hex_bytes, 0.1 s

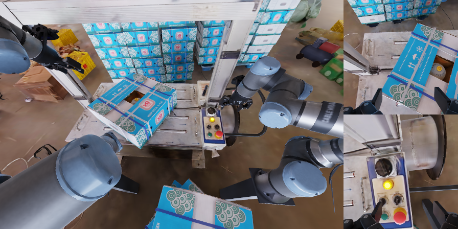R 312 556 442, -4 99 15, 98 6 -17, 88. L -484 334 521, 6 88 48, 99 -2 -10, 88. Camera 757, -3 80 60, 100 4 0

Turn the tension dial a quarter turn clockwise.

7C67EA8347F47F3807000800800800800800800003
